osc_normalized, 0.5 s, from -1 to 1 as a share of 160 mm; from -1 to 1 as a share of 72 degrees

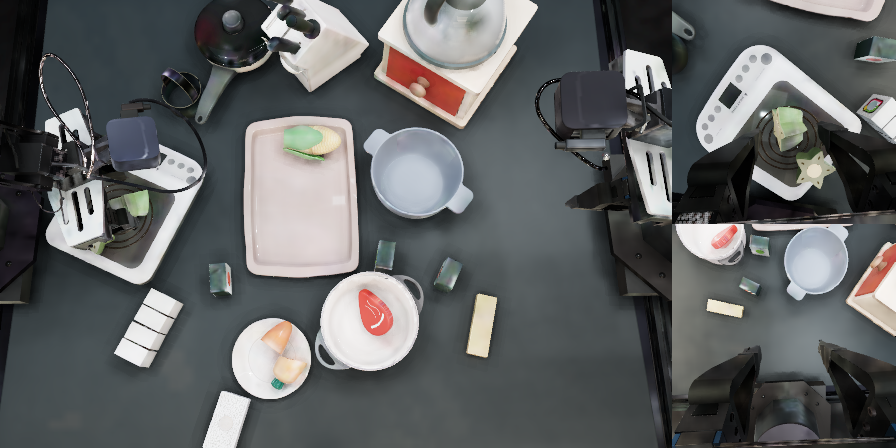R 3 -256 212, 0 39 -92, 100 0 0, 54. L 24 241 81, 10 -29 -95, -96 -29 -1, 54. Camera -200 -22 787, 26 0 -97, -1 -100 -1

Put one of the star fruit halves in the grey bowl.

[0.000, 0.000, 0.000, 0.000, 0.000, 0.000, -1.00, 0.002, -0.048, -0.044, -0.024, 0.003, 0.001, 0.48]
